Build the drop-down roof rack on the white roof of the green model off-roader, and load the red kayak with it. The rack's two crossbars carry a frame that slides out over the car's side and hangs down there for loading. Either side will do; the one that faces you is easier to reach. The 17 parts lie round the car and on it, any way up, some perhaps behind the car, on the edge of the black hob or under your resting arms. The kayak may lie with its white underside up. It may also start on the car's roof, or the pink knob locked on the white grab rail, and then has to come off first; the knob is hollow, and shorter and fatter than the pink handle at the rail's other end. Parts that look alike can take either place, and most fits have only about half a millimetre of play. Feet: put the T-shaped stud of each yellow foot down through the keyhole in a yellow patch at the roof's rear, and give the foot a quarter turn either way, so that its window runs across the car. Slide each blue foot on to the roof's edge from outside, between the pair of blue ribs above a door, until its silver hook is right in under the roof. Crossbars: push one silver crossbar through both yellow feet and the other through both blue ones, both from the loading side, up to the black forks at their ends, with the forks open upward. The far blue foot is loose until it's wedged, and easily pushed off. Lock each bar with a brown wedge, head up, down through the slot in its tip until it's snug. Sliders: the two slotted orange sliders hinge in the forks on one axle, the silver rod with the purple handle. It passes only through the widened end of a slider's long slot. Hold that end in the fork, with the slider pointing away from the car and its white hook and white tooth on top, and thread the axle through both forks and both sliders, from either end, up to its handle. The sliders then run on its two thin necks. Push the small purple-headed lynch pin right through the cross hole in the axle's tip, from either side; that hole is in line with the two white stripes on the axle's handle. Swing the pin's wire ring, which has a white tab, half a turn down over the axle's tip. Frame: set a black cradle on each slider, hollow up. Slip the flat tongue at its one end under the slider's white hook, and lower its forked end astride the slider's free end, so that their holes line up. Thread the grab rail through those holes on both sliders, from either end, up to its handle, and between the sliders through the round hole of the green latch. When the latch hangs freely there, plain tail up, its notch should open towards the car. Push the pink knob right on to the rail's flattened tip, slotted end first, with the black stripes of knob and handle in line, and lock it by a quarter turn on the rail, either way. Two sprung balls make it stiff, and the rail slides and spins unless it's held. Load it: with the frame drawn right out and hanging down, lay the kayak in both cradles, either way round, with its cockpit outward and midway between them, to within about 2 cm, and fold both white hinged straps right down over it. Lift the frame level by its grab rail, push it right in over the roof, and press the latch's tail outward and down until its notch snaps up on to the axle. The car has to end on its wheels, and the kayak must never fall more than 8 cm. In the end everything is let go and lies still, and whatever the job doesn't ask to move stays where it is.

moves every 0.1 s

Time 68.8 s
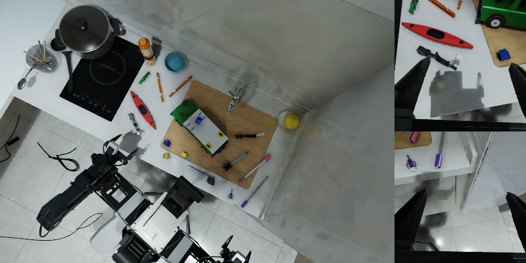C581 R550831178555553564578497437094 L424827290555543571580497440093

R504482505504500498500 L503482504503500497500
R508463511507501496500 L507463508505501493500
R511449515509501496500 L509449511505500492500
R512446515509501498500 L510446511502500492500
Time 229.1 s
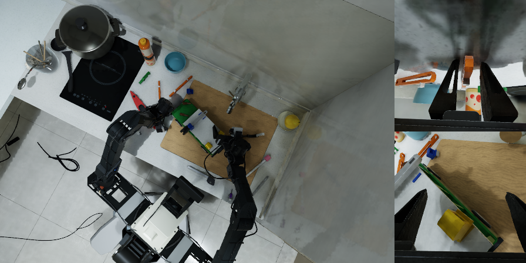C581 R532833308480550584592539499092 L454865340499586551400502494022

L498501500
L498501500
L498501499
hold
hold
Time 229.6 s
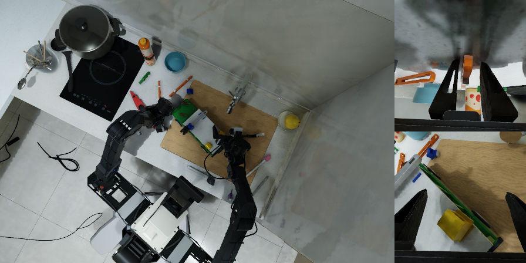C581 R532833308480550584592539499092 L453865340499586551400502494022

hold
L500490494
L500480488
L506475489496495495518
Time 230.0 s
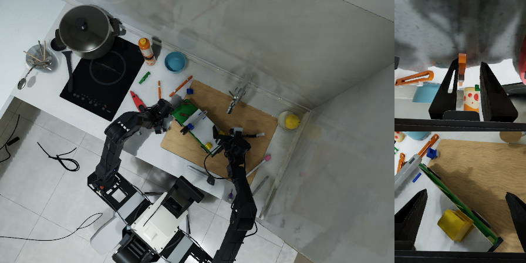C581 R532833308480550584592539499092 L452862337497588548400501492027

L512473495494491490518
L514481505493490488509
L513490509491490487500
L510496512491489488500
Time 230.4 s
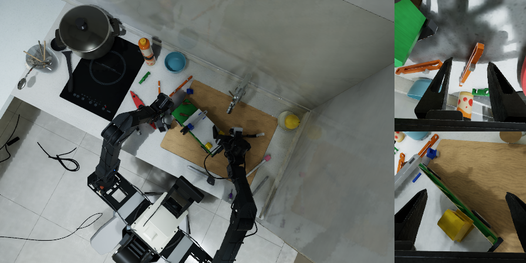C581 R532833308480550584592539499092 L457857337507593537404516477040

L509499512490489489500
L509500511490489489500
L509500511490488490500
L510501511490489490500
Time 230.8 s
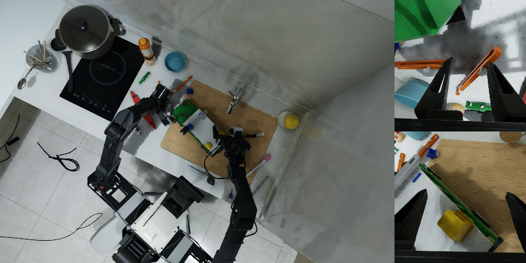C581 R532833308480550584592539499092 L460857340516595525411525462040

L510501512490489489500
L509501511489489489500
L509501511489489489500
L509502512490489489500
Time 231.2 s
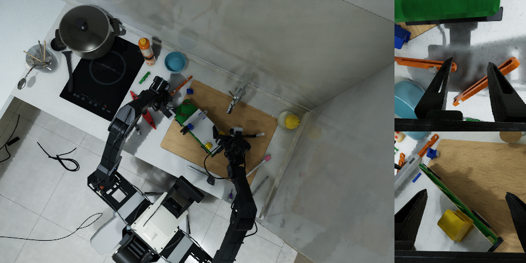C581 R532833308480550584592539499092 L465856344532594512425532442040

L509502512490489490500
L509502511490489490500
L510502511490489489500
L509502511489489489500
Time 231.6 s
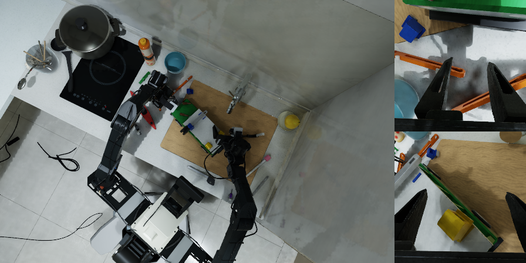C581 R532833308480550584592539499092 L469856347544590504439533429040

L509502512490489489500
L509503512490489489500
L510503511490490489500
L510502512490490489500
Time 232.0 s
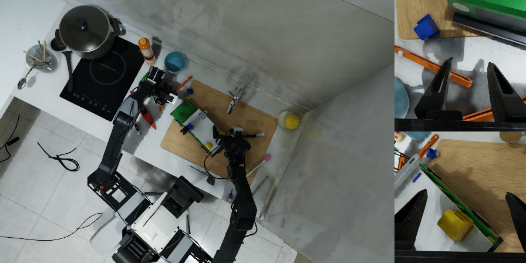C581 R532833308480550584592539499092 L473856350559580497458528414040

L510502512490489489500
L509502512490489489500
L509502510490490489500
L509502510490490489500
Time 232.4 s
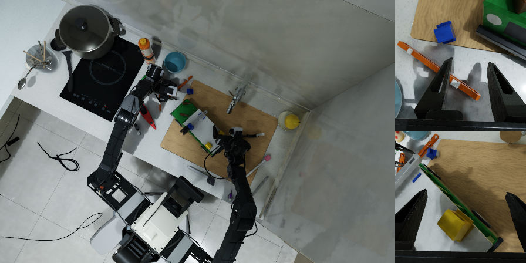C581 R532833308480550584592539499092 L478856354573569496477519405040

L509503510490490489500
L508503509491490490500
L507503508493492492500
L506502506494494493500
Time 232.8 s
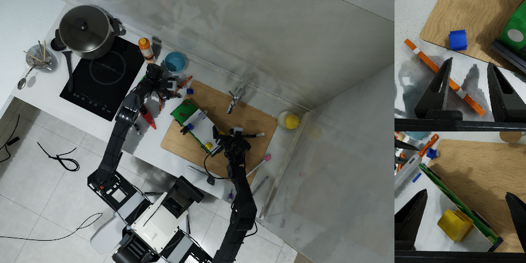C581 R532833308480550584592539499092 L481856358582558498491508401040

L506501506495494493500
L506501505495495493500
L506501504495495494500
L506502504495495495500
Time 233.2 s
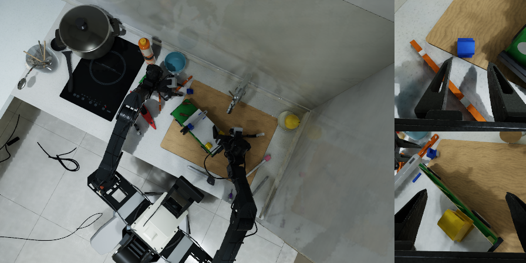C581 R532833308480550584592539499092 L483856360587550500500500400040

L504501501498498497500
L502501500
hold
L502499500
L502499500
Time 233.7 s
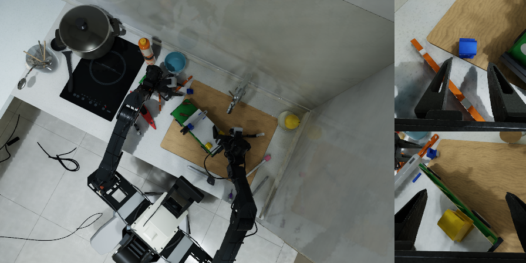C581 R532833308480550584592539499092 L483857360587549501501499400040

L502499500
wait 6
L507504500
L512507500500500502500
L514508499
